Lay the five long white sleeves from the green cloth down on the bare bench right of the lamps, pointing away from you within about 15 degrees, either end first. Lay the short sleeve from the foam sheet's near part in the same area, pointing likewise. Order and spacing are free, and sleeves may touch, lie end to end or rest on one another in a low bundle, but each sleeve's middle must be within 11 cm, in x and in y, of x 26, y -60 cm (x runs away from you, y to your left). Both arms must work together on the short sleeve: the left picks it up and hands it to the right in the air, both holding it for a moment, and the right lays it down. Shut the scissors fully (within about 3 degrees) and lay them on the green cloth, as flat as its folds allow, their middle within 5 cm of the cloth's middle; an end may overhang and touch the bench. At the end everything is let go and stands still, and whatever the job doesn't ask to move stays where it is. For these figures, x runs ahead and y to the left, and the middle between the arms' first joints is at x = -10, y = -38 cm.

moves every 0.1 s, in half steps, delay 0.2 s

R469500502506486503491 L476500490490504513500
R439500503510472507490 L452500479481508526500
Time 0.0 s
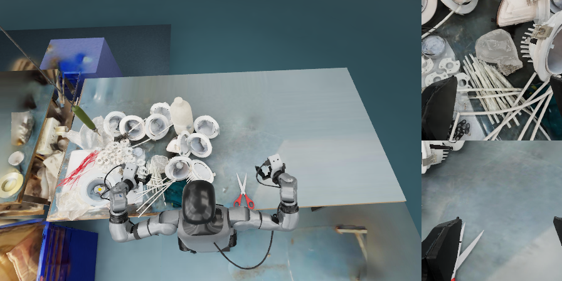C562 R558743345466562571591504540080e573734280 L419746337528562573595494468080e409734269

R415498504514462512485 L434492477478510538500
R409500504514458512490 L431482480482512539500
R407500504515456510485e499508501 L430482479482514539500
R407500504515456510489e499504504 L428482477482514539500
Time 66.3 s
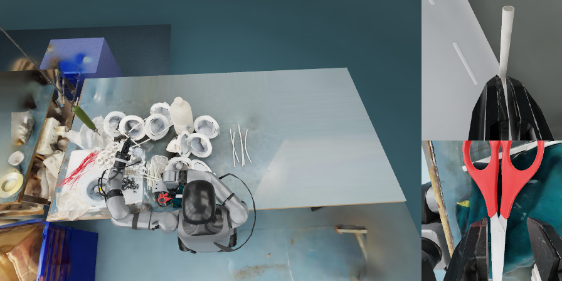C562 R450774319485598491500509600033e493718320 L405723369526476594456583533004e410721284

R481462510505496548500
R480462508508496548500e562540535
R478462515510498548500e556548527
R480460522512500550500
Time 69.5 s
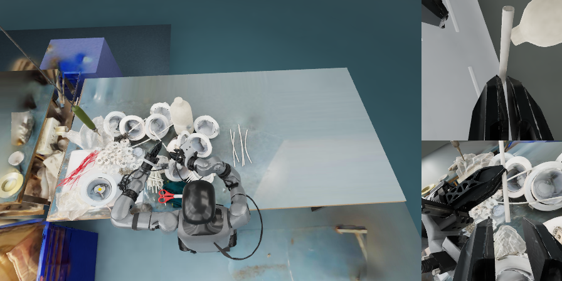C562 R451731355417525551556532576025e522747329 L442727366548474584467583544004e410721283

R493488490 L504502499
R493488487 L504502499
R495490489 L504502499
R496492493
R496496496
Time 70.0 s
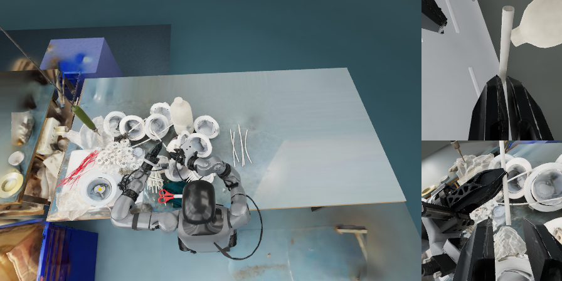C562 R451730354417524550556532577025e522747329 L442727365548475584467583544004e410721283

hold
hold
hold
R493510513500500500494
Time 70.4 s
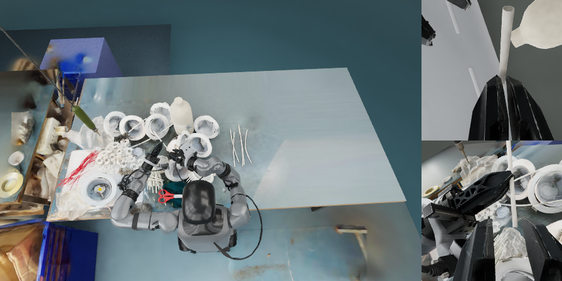C562 R451729353416523550555532577025e521747329 L442727365548475584466583544004e410721283

R487516524500500500494
R485522531
R493516521
R490512515
R487510512
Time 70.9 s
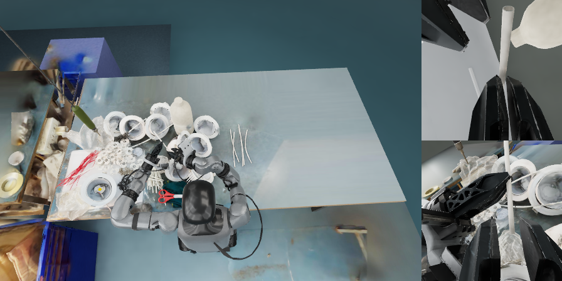C562 R449731357416523549554533578019e521747329 L442727365548475584466583544004e410721283

R486510514e483504497
R486508511e483502497
R487506512
R490508515
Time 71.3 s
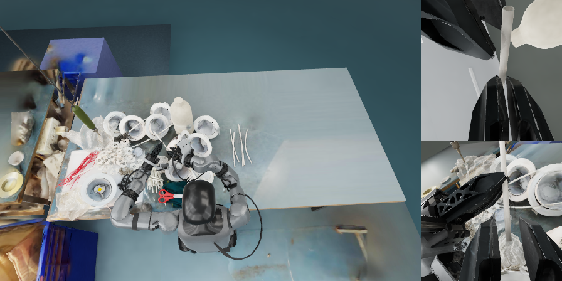C562 R446732358415523548553534578019e519747329 L442727365548475584466583544004e410721283

R491506511
R494504506501500499481
R499500501501500499481
R500498500501502499493
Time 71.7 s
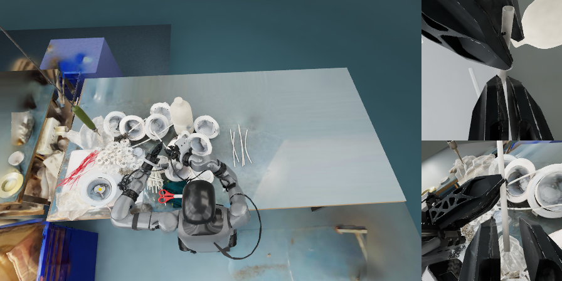C562 R445733360416523549554533577007e518747329 L442727365548475584466583544004e410721283

hold
hold
hold
hold
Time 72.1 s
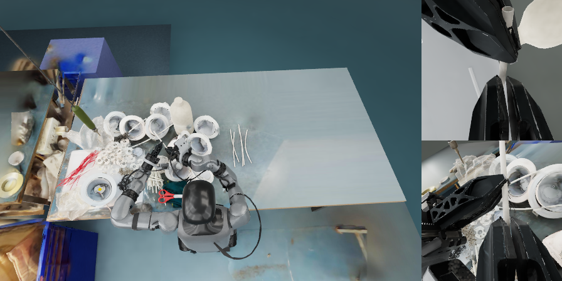C562 R444733360416523549554533577004e518747329 L442727366548475584466583544004e410721283

L500500500500502500514
L500500500500502500513
L500498500500500500510
hold
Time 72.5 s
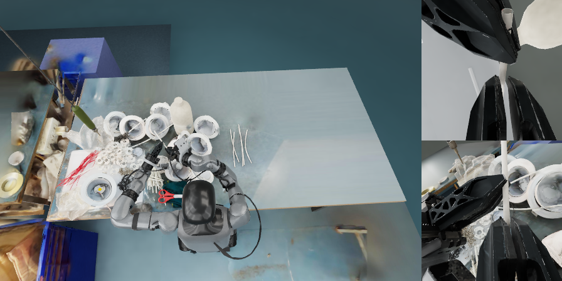C562 R444733360417523550555532577004e518747329 L442727365549475584467583544014e410721283

hold
hold
hold
L499498499
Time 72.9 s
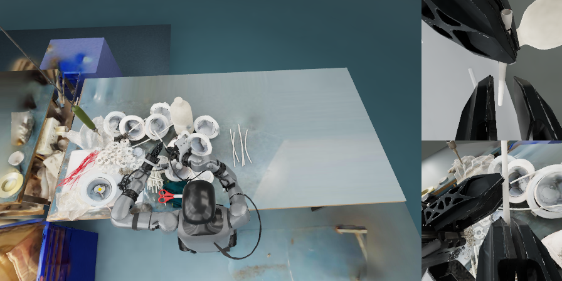C562 R444733360417523550555532577004e518748328 L442727365549475584466583544016e410721283

L497498497
R527512505503510497497 L483500488
R555524511504520496497 L469500480
R575534514504528493497 L458502479
R579534513506530492497 L452506485
R578532511506530492497 L449506490
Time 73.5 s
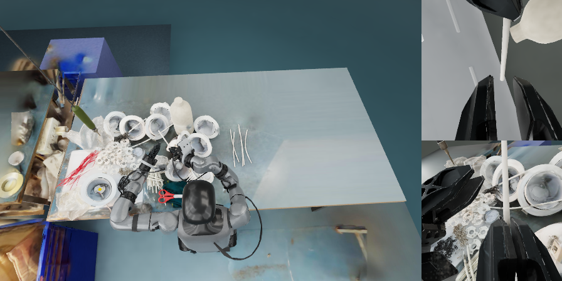C562 R452737362422524558563530572004e521751327 L438726363548474584466583545016e410721281

R579532513506532492497 L448506492
R580532514506532492497 L446506493
R580532514507532493497 L446506493
R582532516509534492497 L444506493
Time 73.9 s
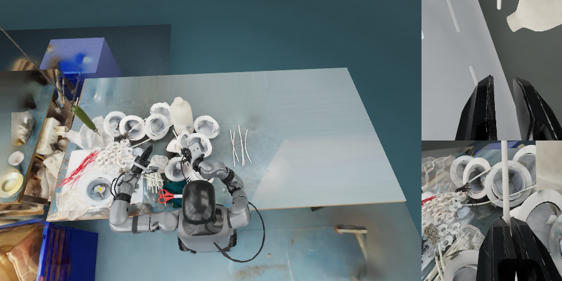C562 R465742363435525572576524560004e528757323 L429726361549474583466583545016e410720279

R579532516507534493497 L445506495
R579532516506532492497 L463506496
R580534514502530490497 L480504497
R580534514502530490497 L493504498
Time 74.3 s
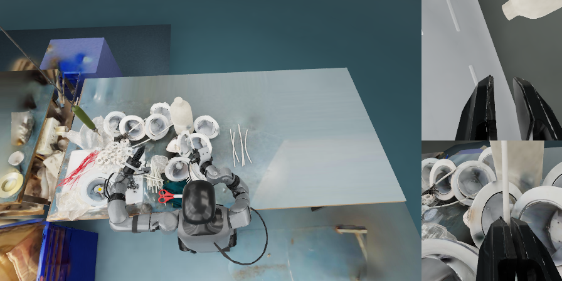C562 R479748366451525584587519545004e534762317 L421726361549475584466583545016e410720280

R582538513499530490497e526520464 L494504500
R580542512495530489497 L494504500
R580542512493528487497 L497504500
R579544510486524486497 L497504500
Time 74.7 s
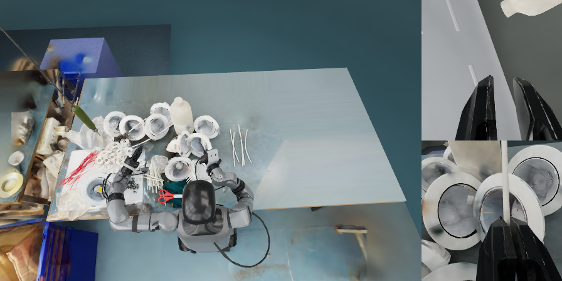C562 R492754368467528590594514530004e540765312 L420727360549475584466583545016e410721280

R578548509482522487497
R573554504472518485497
R572564503464516485497
R566564500458510485497
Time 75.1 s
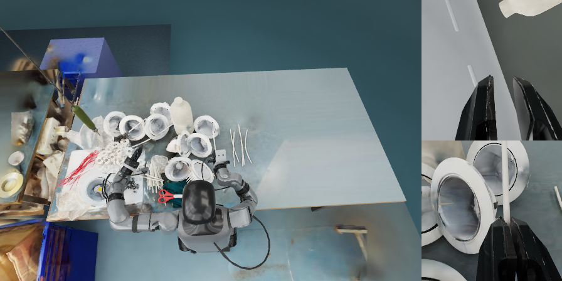C562 R505760370482537591598508516004e545765309 L420727360549475584466583544016e410721280

R561564497455508488497
R557562495452506488497
R552560494454506489497
R537544495465504492497
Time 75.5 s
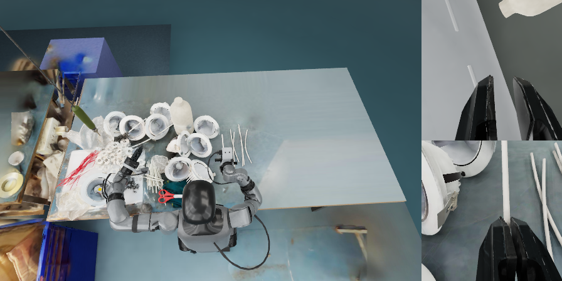C562 R516770370491560580600503509004e549762310 L420727360549475584466583544016e410721280

R526542495476502495497
R518542496483502497497
R518544496487502496497
R518540496489502494497
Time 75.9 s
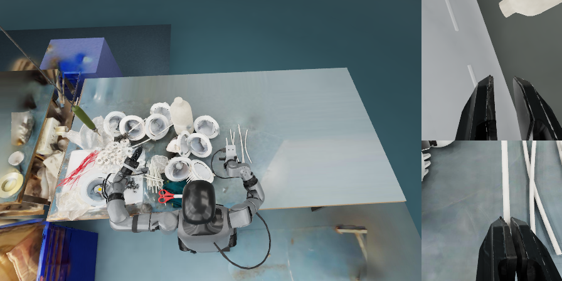C562 R520777369493572569600503508004e551760311 L420727360549475584466583544016e410721280

R516534496490502496497
R513530496492502497497
R514528495493502496497
R514528495493502496497
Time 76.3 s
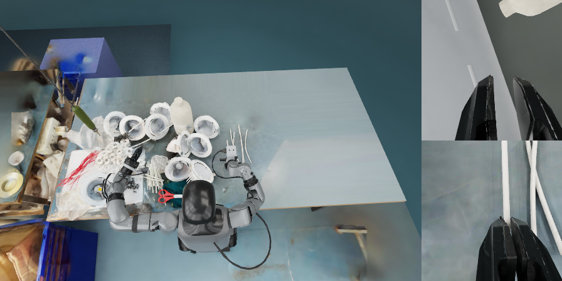C562 R521781370494575566600502507004e551760310 L420727360549475584466583544016e410721280

R511526495493502496497
R511524495492502497497
R509518495494500497497
R509514495
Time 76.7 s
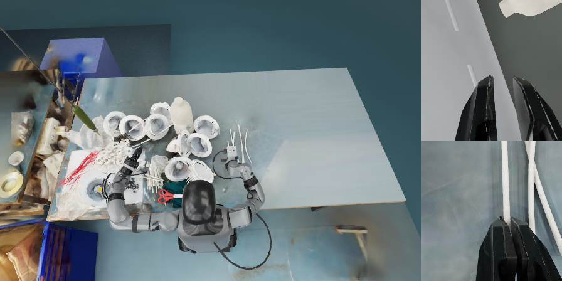C562 R523784370496576564600501506004e551760310 L420727360549475584466583544016e410721280

R507510496
R507510496e494506497
R509510495
R509508495
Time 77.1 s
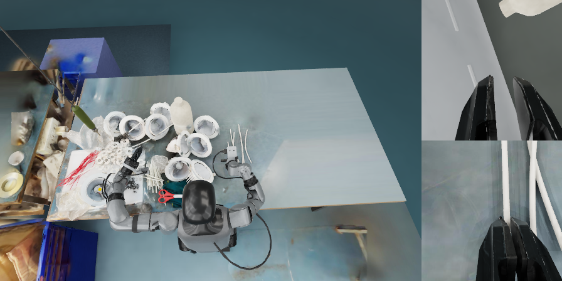C562 R522785369495577564600500507004e551761310 L420727360549475584466583544016e410721280

R509504497
R504502499
hold
hold
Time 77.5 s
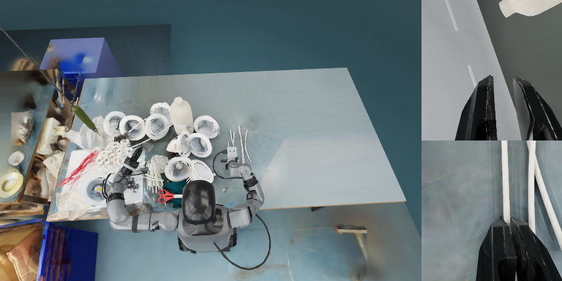C562 R523786369496577563600500507004e550761310 L420727360549475584466583544016e410721280

hold
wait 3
R500500500499500501514
R499498499499500501512
R497494500500500500508
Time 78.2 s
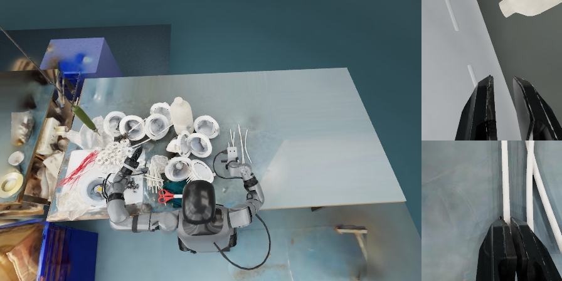C562 R524786369496578563600499506006e550761309 L420727360549475584466583544016e410721280

R497488500
R497458506516500502505
R494428508532498502505
R497406511545500504508
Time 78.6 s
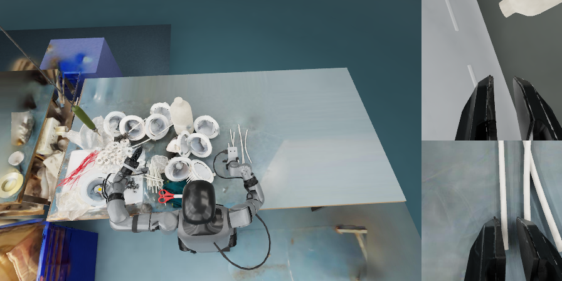C562 R524785369497577564600499506016e551761309 L420727360549475584466583544016e410721280

R500406511548500504505
R501436510532500502500
R503466506517500500500
R503490503e494504500
